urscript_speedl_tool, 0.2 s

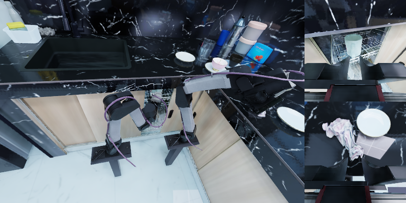R 534 384 381, 85 49 20, 23 -1 -97, 48. L 93 603 616, 17 -16 97, 99 1 -17, 33. Camera 416, 8 72 69, 99 -11 0

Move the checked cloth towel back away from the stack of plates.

speedl(in_tool([0.000, 0.000, 0.000, 0.00, 0.00, 0.00]), a=5) # right
rq_move(13) # right
speedl(in_tool([0.000, 0.000, 0.000, 0.00, 0.00, 0.00]), a=5) # left
rq_move(155) # left
